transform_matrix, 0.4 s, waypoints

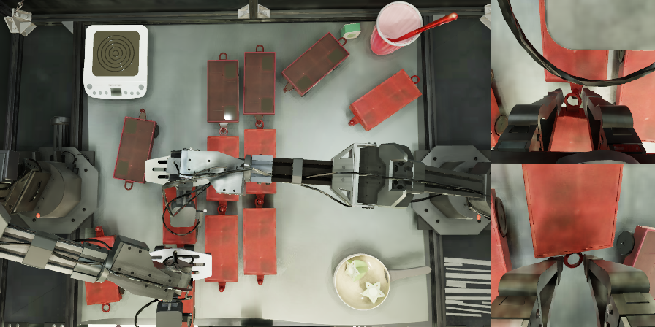R 43 167 46, -1 29 -96, -1 96 29, 20. L -137 165 68, 0 14 -99, 1 -99 -14, 21. Camera 2 -6 850, 7 3 -100, 0 -100 -3
right matrix: -1.000 -0.014 -0.013 0.043 -0.017 0.956 0.292 0.167 0.008 0.292 -0.956 0.046; gripper: 0.020
left matrix: 1.000 0.010 0.002 -0.137 0.010 -0.990 0.144 0.165 0.004 -0.144 -0.990 0.068; gripper: 0.021

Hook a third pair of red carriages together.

right matrix: -1.000 -0.016 -0.013 0.043 -0.019 0.955 0.295 0.168 0.007 0.295 -0.955 0.038; gripper: 0.000
left matrix: 1.000 0.011 0.002 -0.138 0.011 -0.990 0.144 0.163 0.004 -0.144 -0.990 0.053; gripper: 0.000
